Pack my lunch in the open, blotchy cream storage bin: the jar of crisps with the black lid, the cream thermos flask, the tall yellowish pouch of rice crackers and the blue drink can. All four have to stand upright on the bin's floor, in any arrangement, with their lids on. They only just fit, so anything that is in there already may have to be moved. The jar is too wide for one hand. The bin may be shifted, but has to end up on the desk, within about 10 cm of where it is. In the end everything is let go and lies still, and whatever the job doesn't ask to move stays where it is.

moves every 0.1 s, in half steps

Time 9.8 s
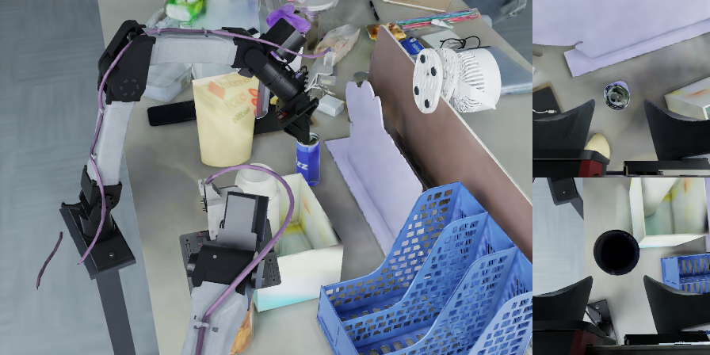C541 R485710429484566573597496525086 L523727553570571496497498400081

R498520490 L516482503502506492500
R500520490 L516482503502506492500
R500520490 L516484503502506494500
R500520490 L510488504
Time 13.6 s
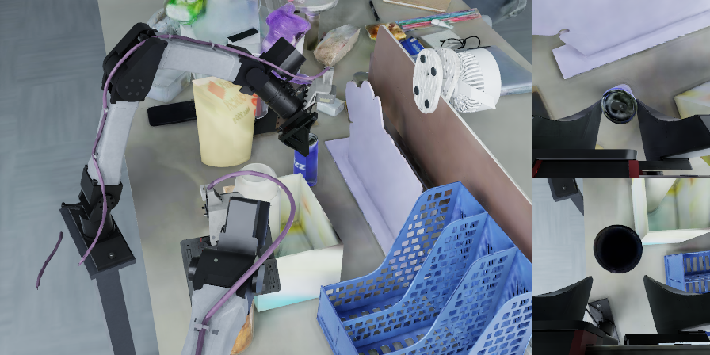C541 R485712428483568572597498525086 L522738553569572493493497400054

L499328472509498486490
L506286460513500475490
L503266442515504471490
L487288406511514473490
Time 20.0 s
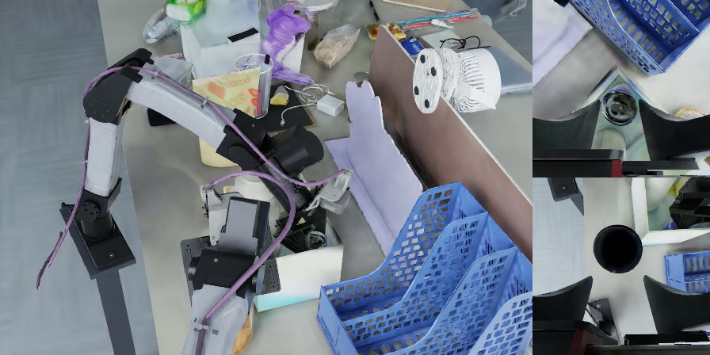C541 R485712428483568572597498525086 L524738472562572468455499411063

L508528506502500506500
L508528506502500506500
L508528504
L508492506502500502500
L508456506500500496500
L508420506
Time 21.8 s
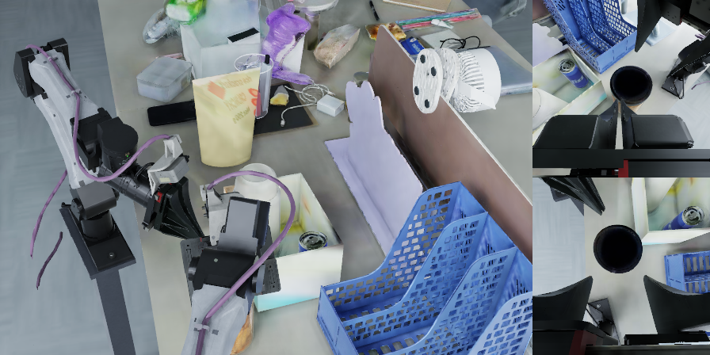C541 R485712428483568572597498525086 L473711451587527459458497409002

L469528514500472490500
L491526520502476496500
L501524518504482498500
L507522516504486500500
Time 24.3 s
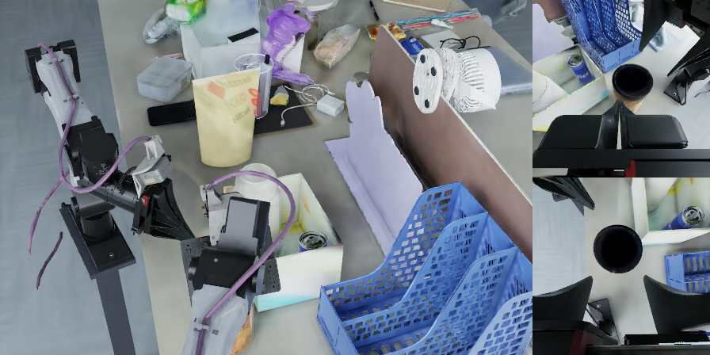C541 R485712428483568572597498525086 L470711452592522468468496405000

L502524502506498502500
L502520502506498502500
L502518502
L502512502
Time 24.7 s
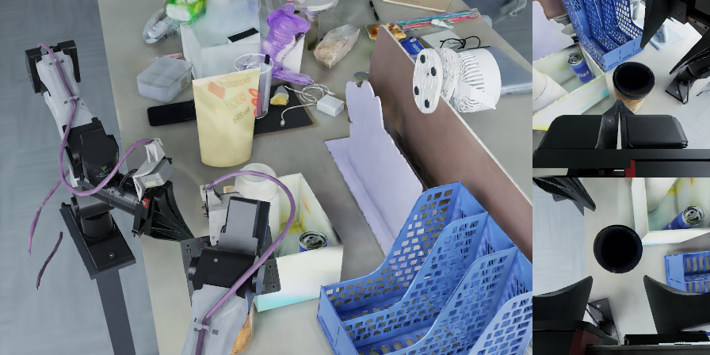C541 R485712428483568572597498525086 L470712453592522468468497405000

L502512500
R500516502 L504530504506498502500
R498532502502498500500 L504548506506496502500
R498550504500500500500 L508568508510496504500
R496554506 L512578509512494503500
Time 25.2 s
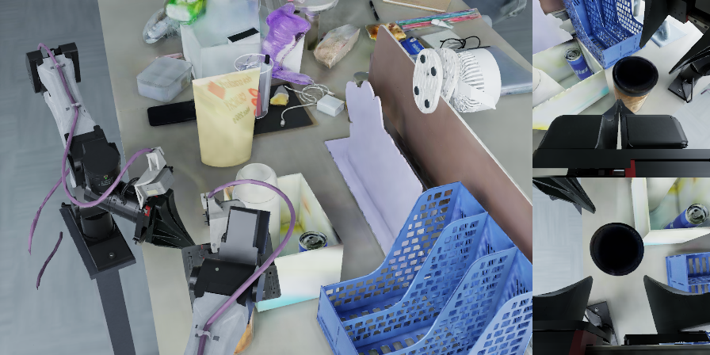C541 R485717429483567573597498525086 L470718452592523469468498405000

R495542514 L520550493508498502500
R493530522496502500500 L527524479504500500500
R495504530500504498500 L531504474
R498492534500506498500 L529500475
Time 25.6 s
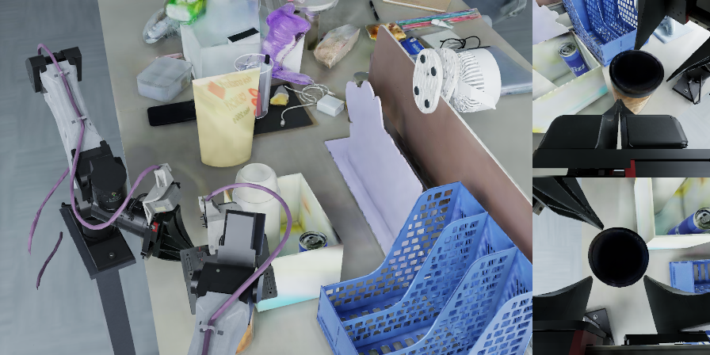C541 R483721433481566572596498527086 L473724451592524471470499405000

R489482527504502502500 L523482469498506498500
R479470523508496508500 L516466463490510496500
R479468517510496508460 L511468469492510496500
R481468517508494508460 L511470475492508496500
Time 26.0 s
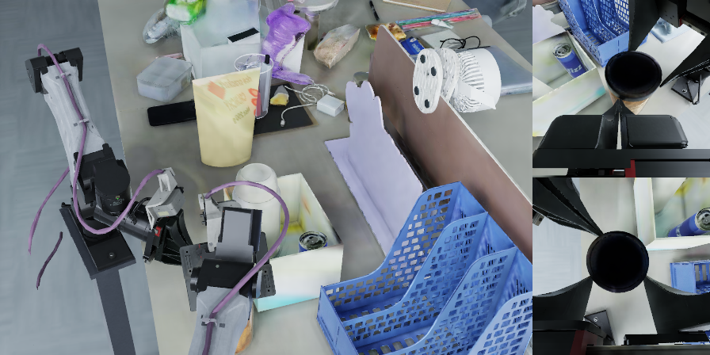C541 R483722434482567572597498525085 L474724449592525469469499405000

R481468515508494508460 L511470475494506496500
R481468515510494508460 L511470475492506496500
R481468515510494508460 L511470475492506496500
R481468515508494508490 L511470475492506496500
R481468515508494508490 L511470475492506496500
R481468515510494508490 L511470475492506496500
R481468515510494508490 L511470475492506496500
R481468515510494508490 L511470475492506496500
R481468515508494508490 L511470475492506496500
R481468515508494508490 L511470475492506496500
R481468515510494508490 L511470475492506496500
R481452513508494508490 L509448480492504496500
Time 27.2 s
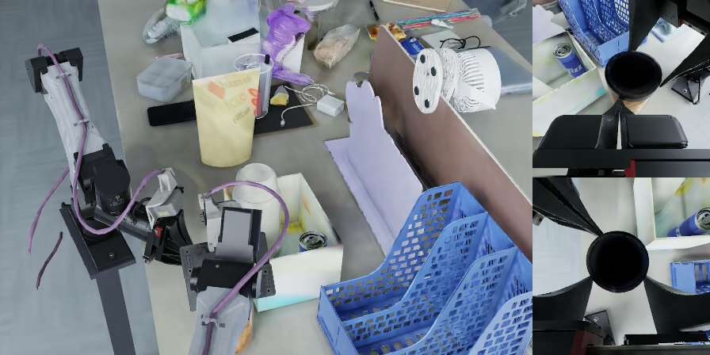C541 R483722434482567572597498525085 L474724449592525469468500405000

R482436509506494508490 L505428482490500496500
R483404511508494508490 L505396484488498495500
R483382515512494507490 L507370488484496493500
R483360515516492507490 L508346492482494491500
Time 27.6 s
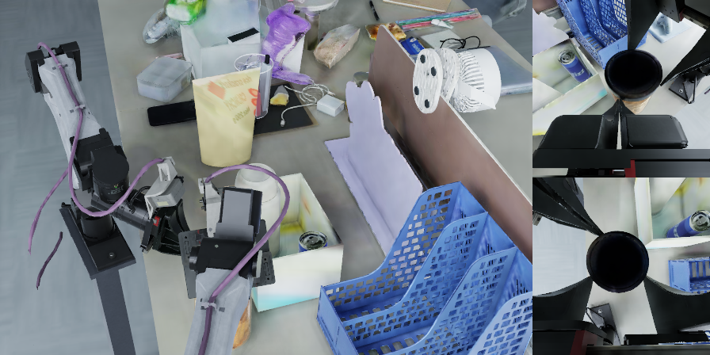C541 R483713433482570569597500525077 L474715449591528471469502405000

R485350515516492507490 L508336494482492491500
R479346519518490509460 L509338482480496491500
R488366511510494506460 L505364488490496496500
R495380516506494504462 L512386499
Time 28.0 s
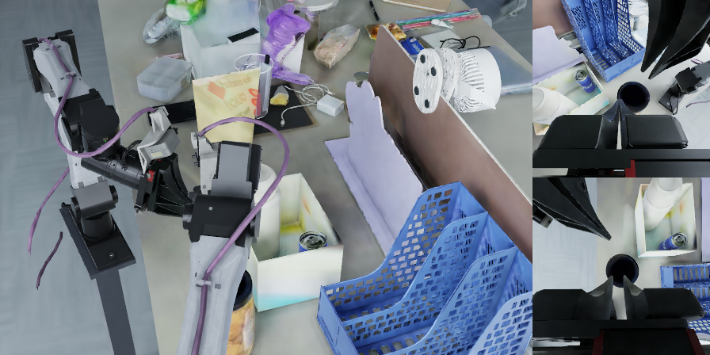C541 R481690434477565572596502528009 L474692448593525472471498404000

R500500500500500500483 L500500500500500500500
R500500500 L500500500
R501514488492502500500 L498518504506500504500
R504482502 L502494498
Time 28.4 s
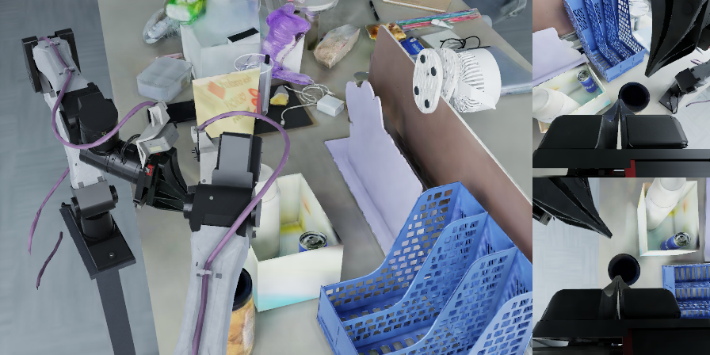C541 R480691434476567570596504529000 L474692449593525472471499404000

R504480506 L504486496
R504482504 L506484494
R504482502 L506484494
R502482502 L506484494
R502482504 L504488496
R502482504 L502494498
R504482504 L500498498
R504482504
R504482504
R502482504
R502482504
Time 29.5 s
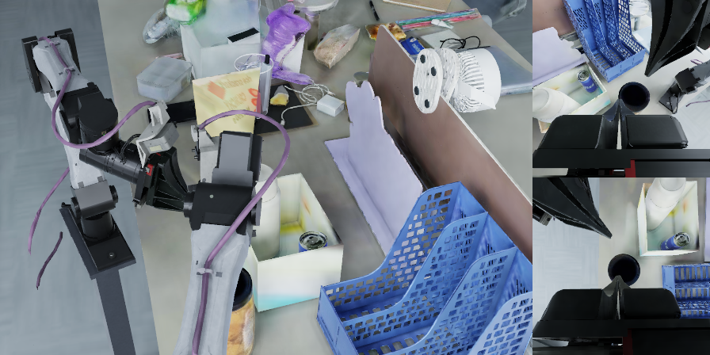C541 R480691434476567570596504529000 L474691449593525472471498404000

R504482504
R504482504
R502482504
R502482504
R504482504
R504482504
R502482504
R502482504
R504482504
R504482504
R504482504
R502482504
R502482504
R502482504
R504482504
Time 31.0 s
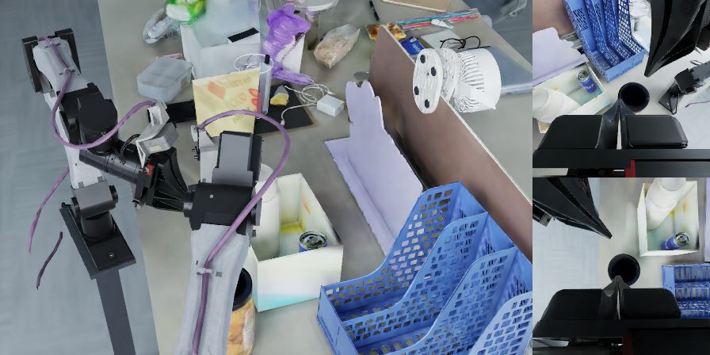C541 R480690434476567570596504529000 L474692449593525472472498404000

R504482504
R504486502
R502490502
R502490502
R502490502
R504490502
R504490502
R502492502
R500498500500500500500
R500500500
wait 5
R506524490500502498516 L500520502502510500500
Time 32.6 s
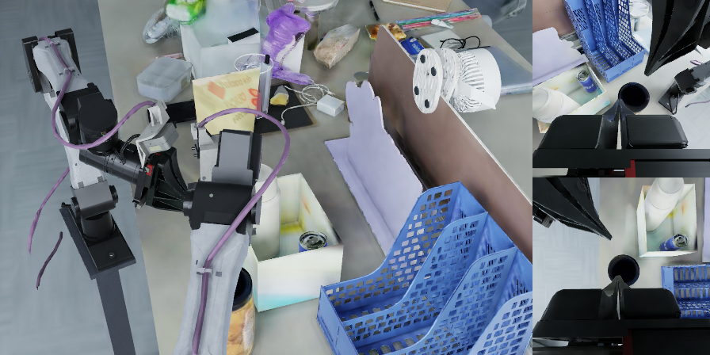C541 R480690435476567571596503529002 L474692449593524472472497404000

R511546481498502498516 L498540504504520500500
R516576465498502496540 L494566504506536500500
R520590461498504494532 L492576502506546498500
R518592457500502492540 L488582495506554498500
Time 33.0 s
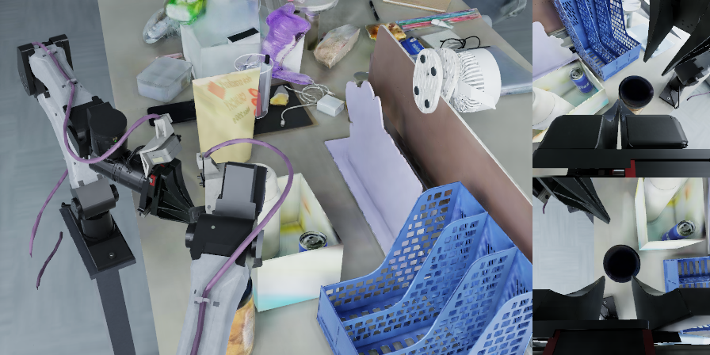C541 R483701429480567571597502526050 L474702452589522461460496408000

R518588461500502492531 L483582487508560498500
R517570469500500494532 L483566483508554500500
R513554477500500494517 L481550481506548500500
R506532490500498496507 L483524481504534498500
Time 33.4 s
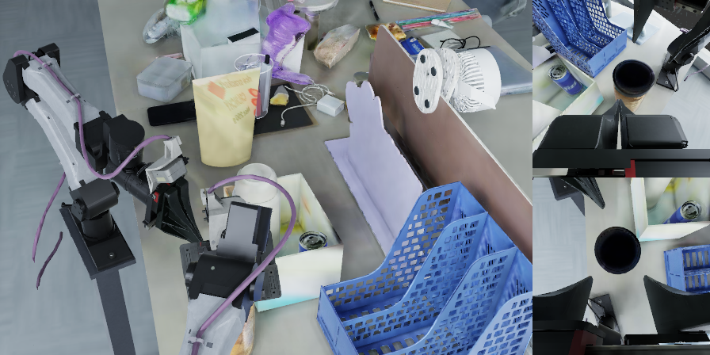C541 R485711424484567572597498524086 L473713451579524444443497418000

R502520496 L485508487502524498500
R502510500 L492498490502514496500
R502510500 L498494496502508496500
R502510500 L500496500502506498500
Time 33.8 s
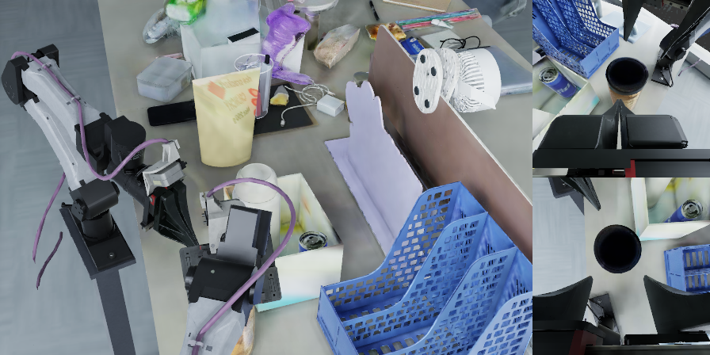C541 R485711423484567572597498524086 L472714450576524439438497422000

R500510500 L500498500502506498500
R500510500
R500510498
R500510498 L502498502
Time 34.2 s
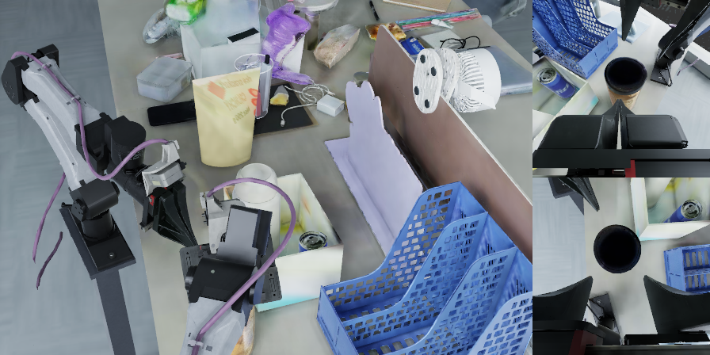C541 R486711424484567572597498524086 L471714449575524438437497422000

R500510498 L502498504
R500510498
R500510500
R500508500
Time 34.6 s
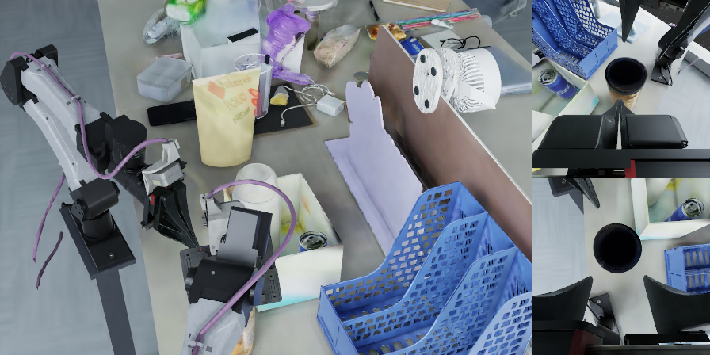C541 R486712423484568572597498524086 L471714450574523438436498423000

hold
hold
hold
hold
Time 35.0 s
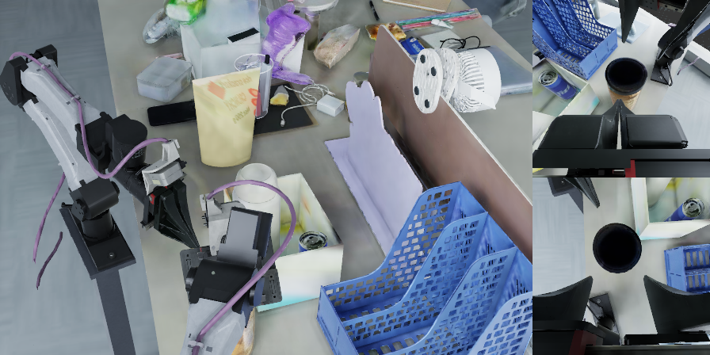C541 R486713423484568572597498524086 L471714450574523437436498423000

hold
hold
hold
hold
R498516500500498500500 L502520498502500502504
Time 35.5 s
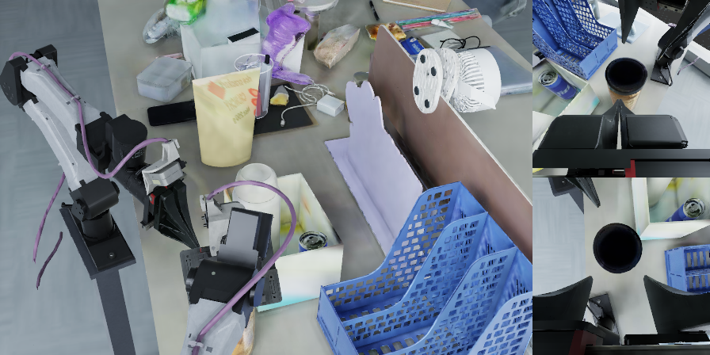C541 R486713424483567572597498525086 L471714450574523437436498423000

R498530502 L502540496
R496546504 L504554490
R494550508 L505562488
R493538514496500502500 L515530477502498500500
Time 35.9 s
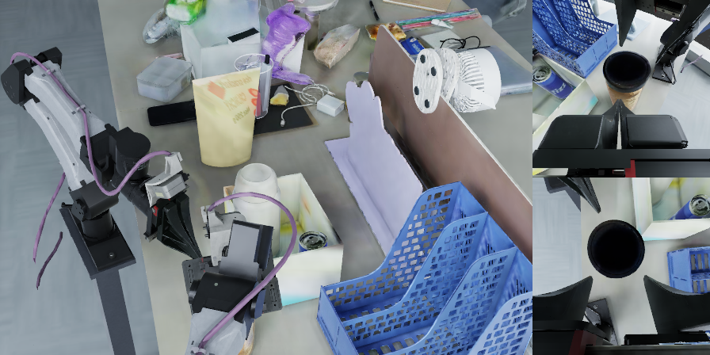C541 R486720425483567573597497526086 L473720449574523437436498423000

R493526520494502500500 L523500471500498498500
R493506528 L523488469
R495498530496506500500 L522480467
R493490522500504502500 L519462469492500492500
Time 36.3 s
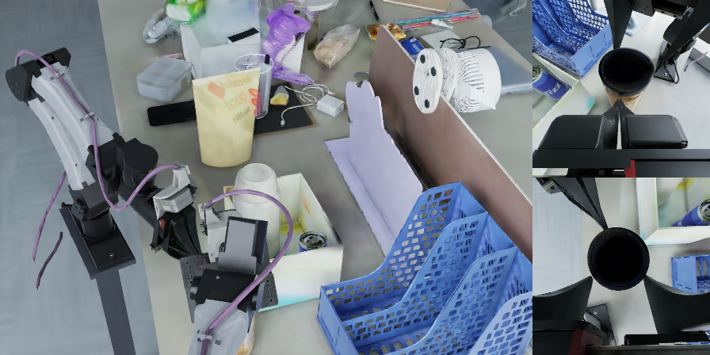C541 R484722429481567571596498527086 L475724446574525437436499424000

R487478519506500504500 L513454471490500492500
R481474515508496508500 L509452474490502492500
R473468517508492510500 L509444470488504491500
R473470515508490510494 L509446472488502491500
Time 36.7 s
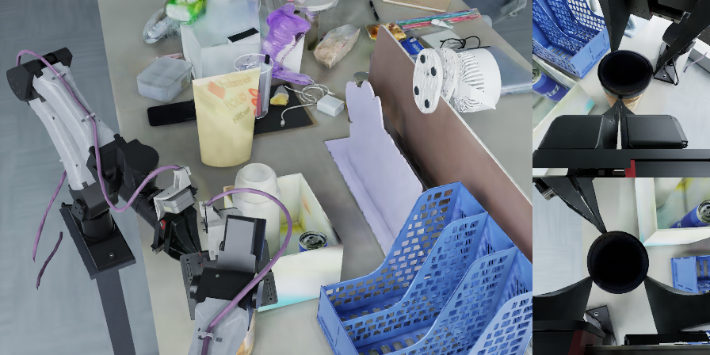C541 R484722430482567572597499526086 L475724445574525437435499424000

R475470513508490510494 L511446473488502491500
R475470513508490510494 L511446475488500491500
R473470513508490510504 L511446475488502491500
R473470513508490510500 L511446475488502491500
R473470513508490510500 L511446473488502491500
R473470513508490510500 L511446475488502491500
R475470513508490510500 L511446475488502491500
R473470513508490510500 L511446475490502490500
R473470513508490510500 L511446475488502491500
R473470513508490510500 L511446473488502491500
R473470513508490510500 L511446475488502491500
R475470513508490510500 L511446475488502491500
R475462511506490510500 L507436478488500491500
R474454507506490510500 L505426480488500493500
R474442509508490510500 L505414480486500491500
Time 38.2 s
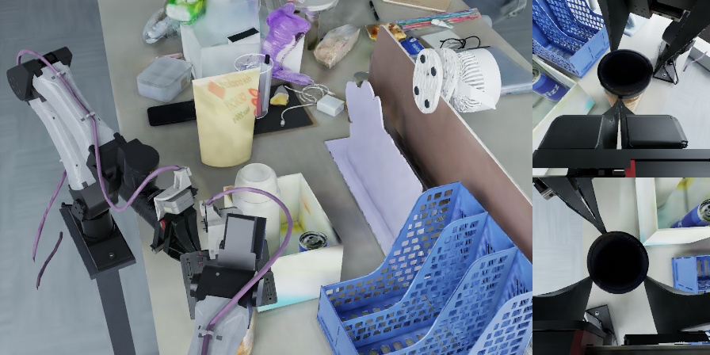C541 R484721430481568571597500526086 L475723445573527437435499424000

R475432511510490510500 L505402480481498487500
R477438513512492507500 L507408480481498487500
R477450513512492507500 L507420482483498489500
R477458513510492508500 L507428482483500489500
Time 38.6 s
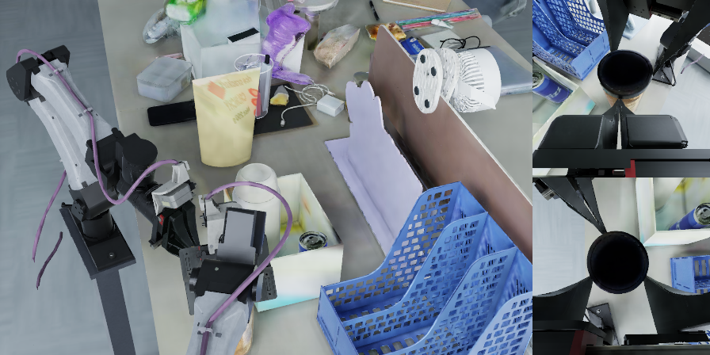C541 R483718430481567571597500526086 L475720444573526437435499424000

R477458513510492508500 L507428480483500489500
R477458513510492508500 L507428480483500489500
R477458513510492508500 L507428482483500489500
R477458513510492508500 L507428480483500489500
R479460511510492508500 L507430480483500489500
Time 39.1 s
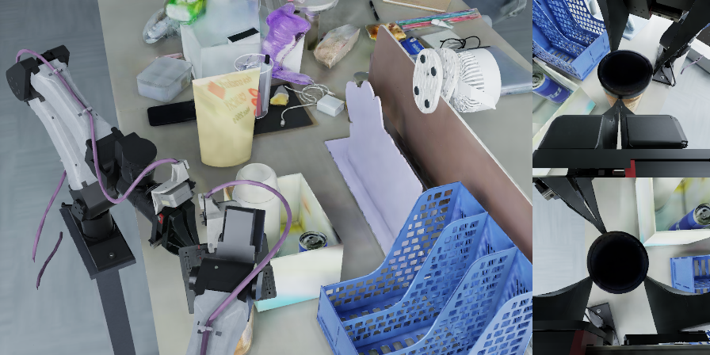C541 R483718430481568571597500526086 L475720445573525437435499424000

R479462511510492508500 L509432480485498489500
R479462511510492508500 L509432480485498489500
R479462511512492507500 L507432480483500489500
R479462511512492507500 L507432480484500491500
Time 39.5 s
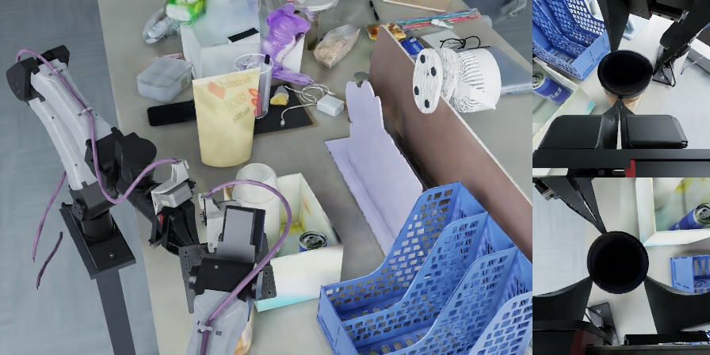C541 R483718430481568571597500526086 L475720445573525437435499424000

R479464511510490508500 L507434480484500491500
R477442513512488509500 L509410484483498489500
R473420515515484511500 L509386488483496489500
R471394517515482511500 L510360490481496489500
R467382518517480513500 L510346492481494489500
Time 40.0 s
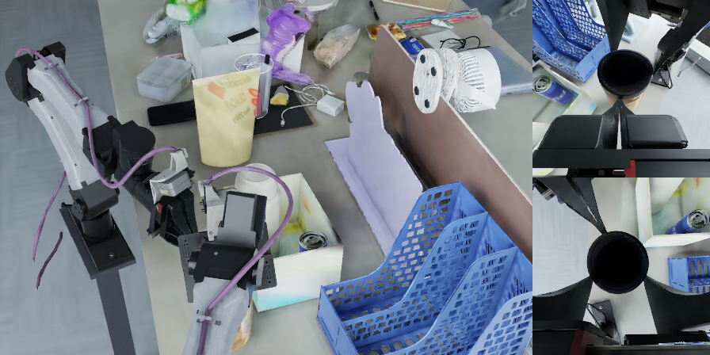C541 R483710430480568571596501526086 L475712445573526437435499424000

R467380520517480513500 L512344493481494489500
R467380520517478513500 L514346493481492489500
R467384520515478513500 L516354493481492489500
R469386522515480513500 L518360495482492491500
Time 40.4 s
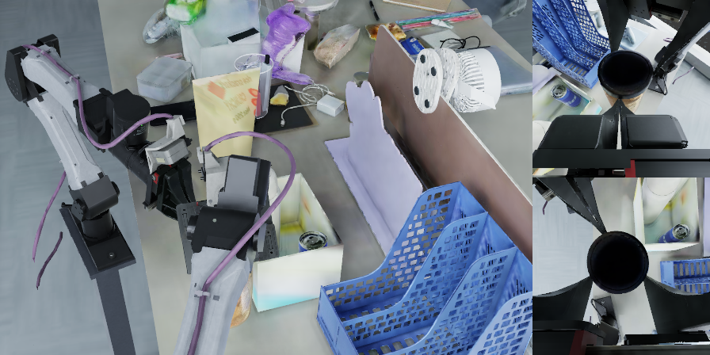C541 R484695431479567571596501528086 L475697446575525439437499422000

R469390522513480513500 L518368495484492493500
R469392524513478513500 L520370497486490495500
R476404537513476513500 L526384509486486495500
R484416549513476513500 L535396520486482493500
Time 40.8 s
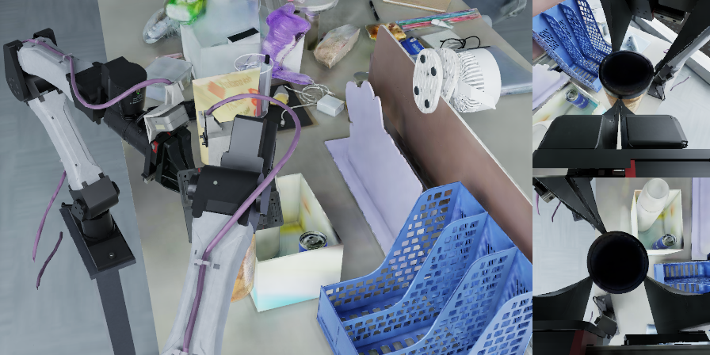C541 R485681434478566572596500529086 L477683449578525443441499419000

R489440563513472513500 L542420532484480493500
R491458568513470513500 L542436538484478493500
R491472570511468514500 L542456538486478495500
R487476571511466516500 L542466534486480495500
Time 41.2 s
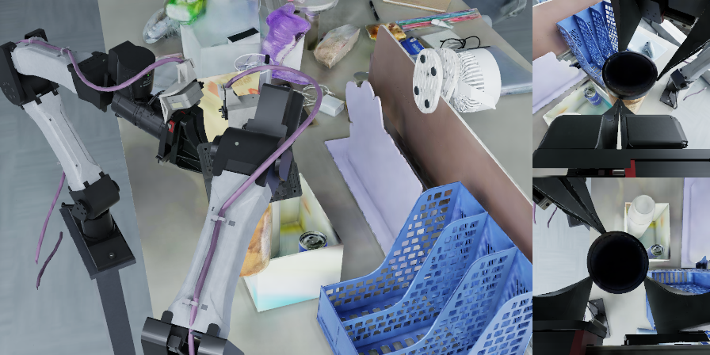C541 R492678444477567571595500531086 L483680459586524455454499411000

R485480573511466517500 L543468530486482495500
R483478571513466517500 L545470526486484493500
R481478571513466517500 L547472524486484493500
R479480571511466517500 L547476524486486493500
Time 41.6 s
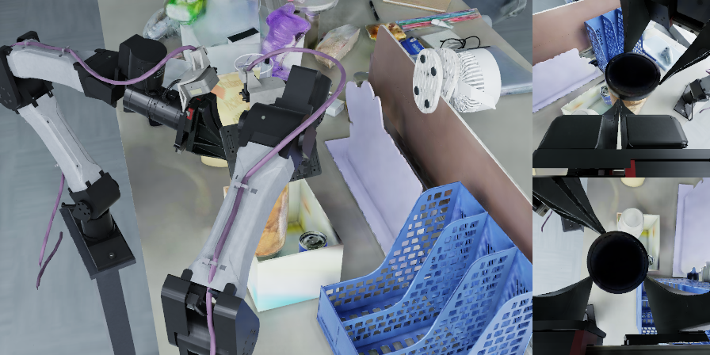C541 R499677455474566571594499535086 L489679470592523468467499405000

R477484571509466518500 L545474522486486495500
R477488573509466520500 L547472522486488493500
R471488565509466520500 L543466514484490493500
R465486558511466519500 L538458506483494489500
